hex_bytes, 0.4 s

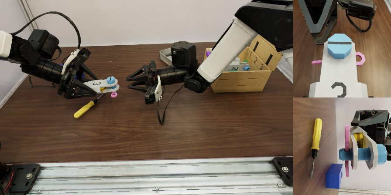R -64 361 488, -99 12 -8, -12 -99 1, 24. L -174 348 451, 88 48 0, 1 -1 -100, 55. Camera 454, -2 66 75, 100 3 0

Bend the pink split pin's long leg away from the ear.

7F080B85B8048687C5BA2800800800800800800D72
